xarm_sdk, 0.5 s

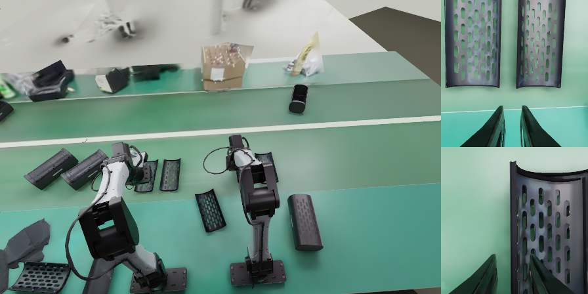R 459 -151 49, 43 -1 -90, -1 -100 1, 32. L 364 247 132, 36 -13 -93, 3 -99 15, 17. Camera -119 -62 896, 64 -2 -77, -6 -100 -3
right.set_servo_cartesian([458.8, -151.3, 48.6, 179.5, -25.5, -0.1])
right.set_gripper_position(278)
left.set_servo_cartesian([363.8, 247.4, 132.4, 170.9, -20.4, 4.9])
left.set_gripper_position(151)

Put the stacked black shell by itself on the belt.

right.set_servo_cartesian([457.7, -152.0, 46.2, 180.3, -25.3, -0.4])
right.set_gripper_position(281)
left.set_servo_cartesian([320.1, 248.4, 174.5, 177.6, -19.2, 0.8])
left.set_gripper_position(155)
